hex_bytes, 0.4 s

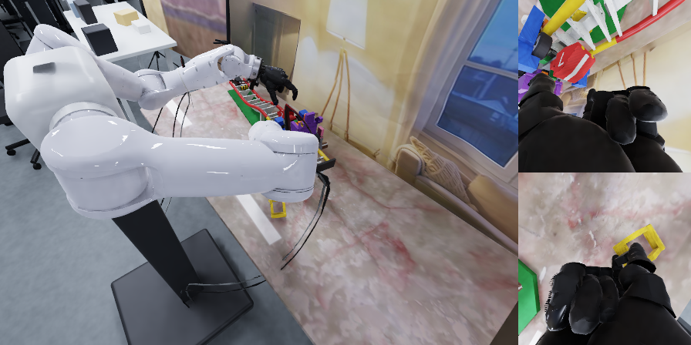R 58 714 525, 33 62 -71, 7 -77 -64, 17, tips -11 -137 177, -11 -167 180, -18 -134 104, -4 -136 98, 14 -135 95. L 97 535 856, 31 72 -62, 90 -2 43, 58, tips -11 115 200, -5 190 189, 1 131 108, 14 131 99, 30 132 94. Camera 773, 0 75 66, 100 0 0

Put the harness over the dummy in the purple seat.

7FA77686281A7E483EFFF8008008008008008008008008008008008008008008008008008008008008005C8800800800800800800800800800800800800800800800
